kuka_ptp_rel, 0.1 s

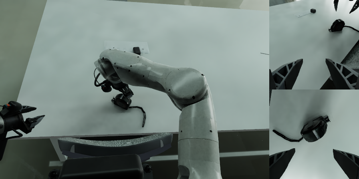R joints 11 -80 -31 -67 10 25 73, 529 -98 150, 17 -29 -94, 87 49 0, 79. L joints 103 -54 -114 -113 -3 40 -67, 397 275 164, 57 -55 -62, -69 -72 0, 49. Camera -3 -5 913, 57 -15 -81, -8 -99 12

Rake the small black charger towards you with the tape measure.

R: PTP_REL {A1 -0.38, A2 0.61, A3 0.68, A4 1.25, A5 1.77, A6 -0.73, A7 -0.06}
R: GRIP(79.6)
L: PTP_REL {A1 -0.84, A2 0.45, A3 1.17, A4 0.23, A5 0.14, A6 0.00, A7 -0.07}
L: GRIP(48.5)
